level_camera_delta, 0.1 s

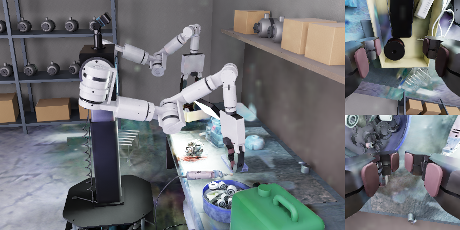R 293 787 1415, 13 99 0, -30 4 95, 23. L 119 678 2289, -6 99 13, -89 0 -45, 102. Camera 914, 0 34 94, 100 0 0

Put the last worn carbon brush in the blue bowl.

R499499507500501500501 L500500500500500500500
